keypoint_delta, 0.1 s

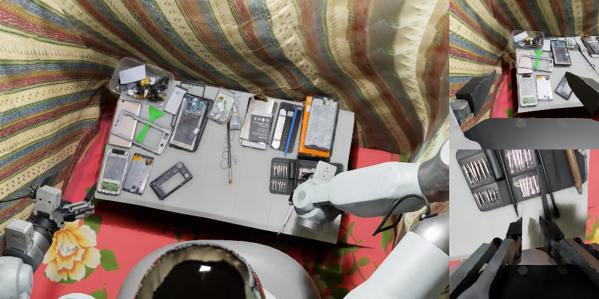R 200 1308 160, 6 99 12, 93 -1 -36, 23. L -355 1122 195, 23 59 78, 96 -1 -28, 92. Camera 1369, -1 97 23, 100 1 0

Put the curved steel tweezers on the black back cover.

R487505491495500506502501501
